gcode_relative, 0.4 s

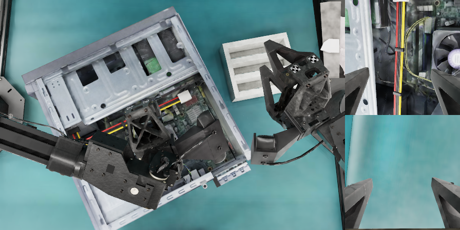R 45 -175 303, 84 45 -32, 28 15 95, 63. L -50 23 194, 54 2 -84, -78 -37 -51, 62. Camera -141 -4 795, 18 -1 -98, 0 -100 1

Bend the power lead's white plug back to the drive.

T1 G91 G1 X0.0 Y0.0 Z0.0 A0.0 B0.0 C0.0 S63.0
T2 G91 G1 X-4.1 Y2.2 Z6.4 A0.0 B0.0 C0.0 S63.4
